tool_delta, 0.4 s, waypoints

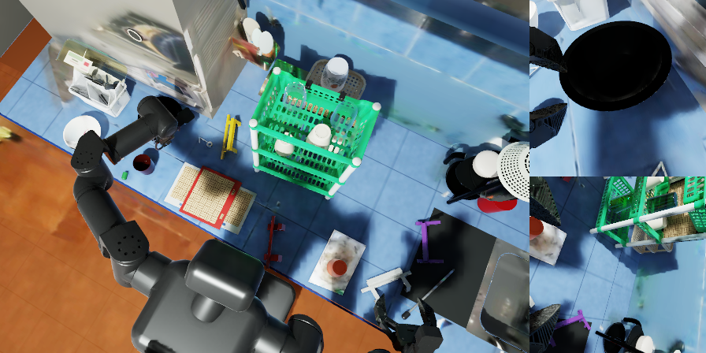R 388 1065 -45, 9 58 81, 99 0 -11, 95. L -436 1336 550, -38 87 31, 56 49 -67, 43. Camera 1435, 0 96 27, 100 0 0

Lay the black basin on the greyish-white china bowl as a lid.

L548531485501502511501
